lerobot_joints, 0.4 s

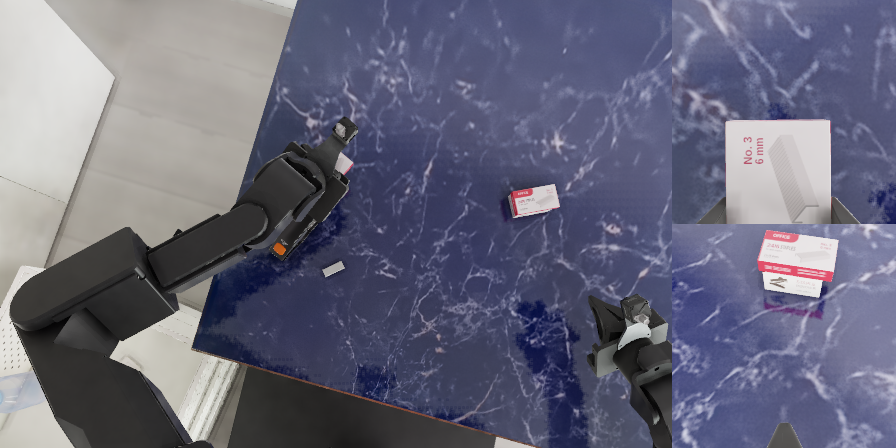R joints 14 31 -2 -116 -36 23 51, 328 -229 128, 62 44 -65, 58 -82 -1, 0. L joints 32 -43 -53 106 50 21 -67, 423 189 115, 37 -22 -91, -46 -89 2, 37. Camera 227 126 1111, 13 3 -99, 24 -97 0
{"right_j1.pos": 13.8, "right_j2.pos": 31.2, "right_j3.pos": -2.3, "right_j4.pos": -116.0, "right_j5.pos": -35.9, "right_j6.pos": 23.2, "right_j7.pos": 51.2, "right_grip.pos": 0, "left_j1.pos": 31.6, "left_j2.pos": -42.6, "left_j3.pos": -52.5, "left_j4.pos": 106.2, "left_j5.pos": 50.5, "left_j6.pos": 20.6, "left_j7.pos": -66.9, "left_grip.pos": 37}

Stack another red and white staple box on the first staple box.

{"right_j1.pos": 13.8, "right_j2.pos": 31.2, "right_j3.pos": -2.3, "right_j4.pos": -116.0, "right_j5.pos": -35.9, "right_j6.pos": 23.2, "right_j7.pos": 51.2, "right_grip.pos": 0, "left_j1.pos": 35.3, "left_j2.pos": -37.1, "left_j3.pos": -55.8, "left_j4.pos": 103.9, "left_j5.pos": 48.5, "left_j6.pos": 18.2, "left_j7.pos": -68.8, "left_grip.pos": 31}
